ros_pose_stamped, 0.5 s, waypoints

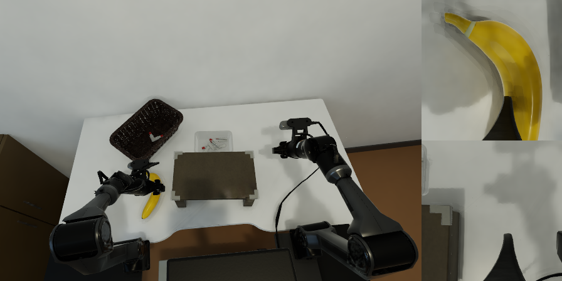R 276 -262 201, 47 0 -88, 0 -100 0, 43. L 224 230 56, 22 -35 -91, -15 -93 33, 57. Camera -108 25 924, 52 -2 -85, -7 -100 -2
right_pose: {position: {x: 0.2762, y: -0.2616, z: 0.2009}, orientation: {x: -0.970, y: 0.000, z: -0.243, w: 0.002}}
right_gripper: {position: 0.0434}
left_pose: {position: {x: 0.2243, y: 0.2299, z: 0.0558}, orientation: {x: 0.976, y: -0.055, z: 0.121, w: 0.174}}
left_gripper: {position: 0.0569}

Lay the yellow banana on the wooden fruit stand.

right_pose: {position: {x: 0.2760, y: -0.2615, z: 0.2008}, orientation: {x: -0.970, y: 0.000, z: -0.243, w: 0.002}}
right_gripper: {position: 0.0441}
left_pose: {position: {x: 0.2284, y: 0.2300, z: 0.0235}, orientation: {x: 0.976, y: -0.015, z: 0.126, w: 0.177}}
left_gripper: {position: 0.0577}
